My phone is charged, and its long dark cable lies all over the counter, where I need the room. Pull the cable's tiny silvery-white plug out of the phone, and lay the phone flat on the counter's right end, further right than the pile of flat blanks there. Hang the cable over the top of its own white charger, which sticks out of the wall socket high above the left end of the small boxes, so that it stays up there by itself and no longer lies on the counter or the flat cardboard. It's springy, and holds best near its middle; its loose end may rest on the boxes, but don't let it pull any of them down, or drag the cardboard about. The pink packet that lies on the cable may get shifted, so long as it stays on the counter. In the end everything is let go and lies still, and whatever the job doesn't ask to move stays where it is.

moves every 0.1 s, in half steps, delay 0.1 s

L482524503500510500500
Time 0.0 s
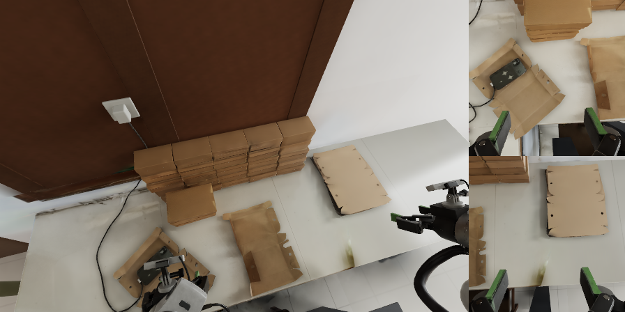C560 R630668299490586550597498523085e649629148 L463673255488588546597501524085e517628115

L465548507500518500500
L462552508500520500500
L455564512498524499500
L451570517498528501500
L446576520499530502500
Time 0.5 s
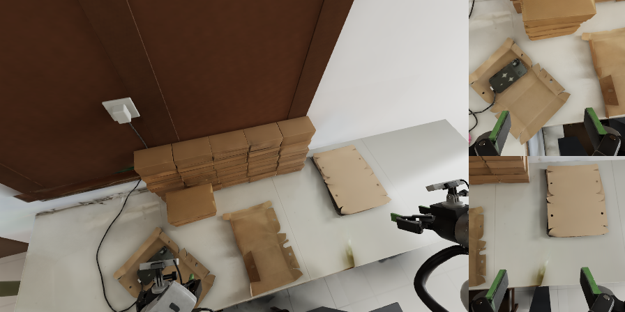C560 R630668299490586550597498523085e649629148 L457682254493588546599500514085e514625117

L461558520499524502500
L461560520498526501500
L457562521497528503500
L448570523499530502500
L457556519499524502500
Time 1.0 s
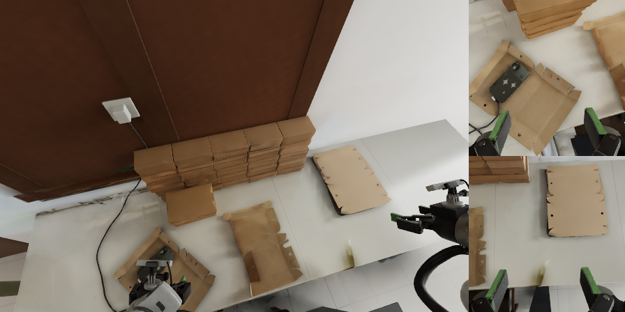C560 R630668299490586550597498523085e649629148 L449694256501589546600500498085e505618123

L453558520498524501500
L448560521497528503500
L437566524497530503500
L448552523497524503500
L446556522497524503500
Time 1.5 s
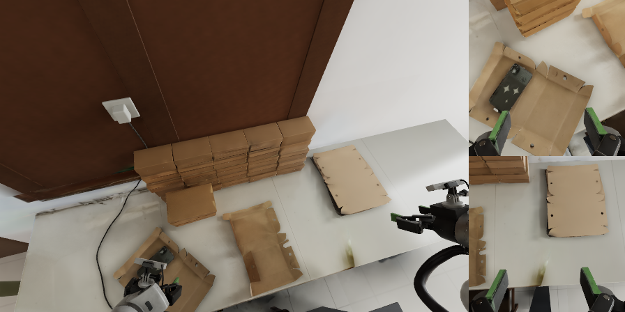C560 R630668299490586550597498523085e649629148 L442707257509589546598499483085e493613131

L443560523496526505500
L437570524497530503500
L448554523497522503500
L445556524497524503500
L442558523497526503500
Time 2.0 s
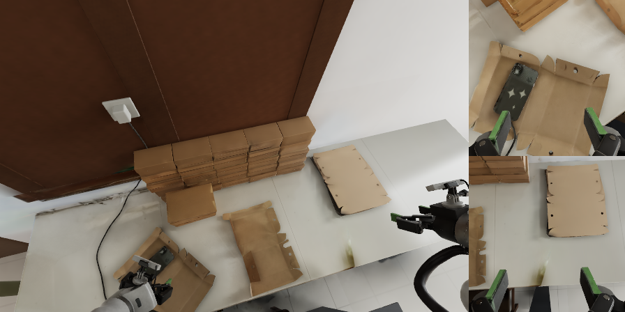C560 R630668299490586550597498523085e649629148 L434718259514589543595500468085e481610142

L435568523497530503500
L445554520499522504500
L442556521498522506500
L440558522498524506500
L434568521497528503500
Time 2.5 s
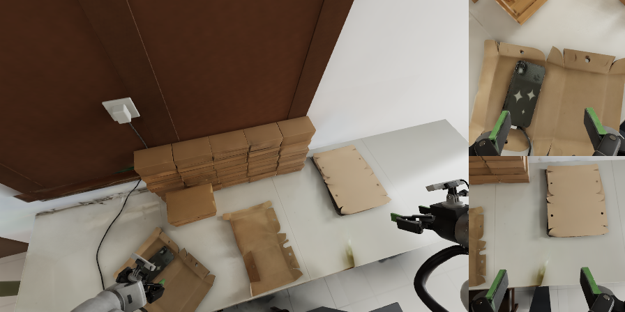C560 R630668299490586550597498523085e649629148 L426730260521589540589500454085e470609154

L446550520497522503500
L446548520499524504500
L449544519499524504500
L450548515499524502500
L458544515498522499500
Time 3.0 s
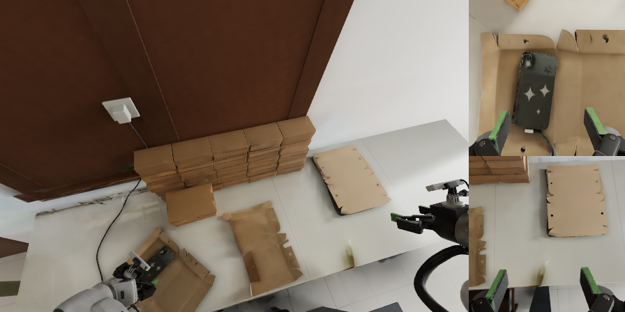C560 R630668299490586550597498523085e649629148 L416741262523591535582501443085e459612163

L470534517501518496500
L477528516501516496500
L479526515501516496500
L482524513501514496500
L484520514501512496500
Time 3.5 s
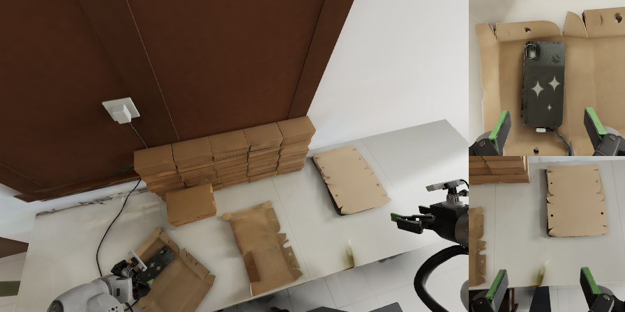C560 R630668299490586550597498523085e649629148 L412747263525591532577501436085e452616166

L484518512501512496500
L484518512501512496500
L484518512501512496500
L487516511501510496500
L489512509501508496500
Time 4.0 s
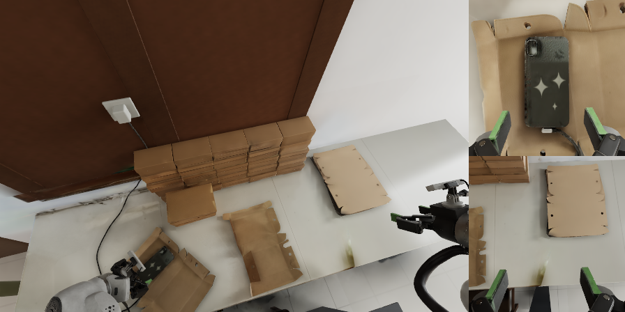C560 R630668299490586550597498523085e649629148 L410749263527591531574501433085e448619166

L493508509501506496500
L493504509501506498500
L496504507501506498500
L494502507
L496502507
